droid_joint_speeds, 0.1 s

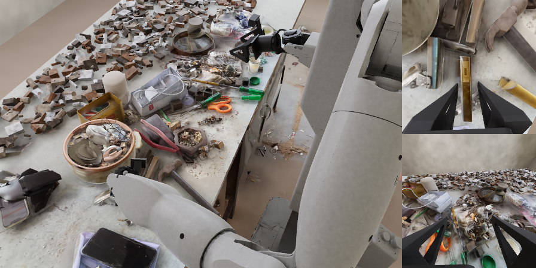R joints 30 -4 -4 125 -5 -27 1, 452 -260 194, 93 -1 -36, -1 -100 1, 89. L joints -2 56 -23 -93 0 30 53, 461 374 26, 15 -31 -94, -89 -45 1, 40. Camera 52 754 904, 32 -59 -74, -88 -48 0

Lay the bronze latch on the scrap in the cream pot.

[0.00, 0.00, 0.00, 0.00, 0.00, 0.00, 0.00, 0.01, 0.01, 0.00, -0.01, 0.01, 0.00, -0.02, 0.01, 1.00]
